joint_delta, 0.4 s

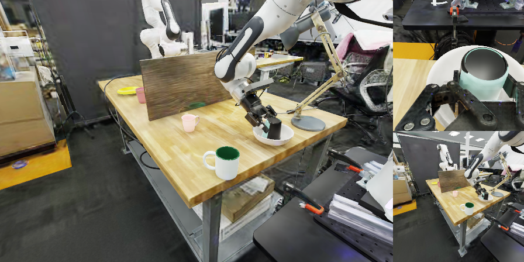R joints -13 53 8 -90 -11 84 -2, 408 -79 56, -86 0 -51, 0 100 0, 65. Camera 15 567 439, 71 -50 -49, -59 -81 -2

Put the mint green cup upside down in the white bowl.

R501500500511501489499523
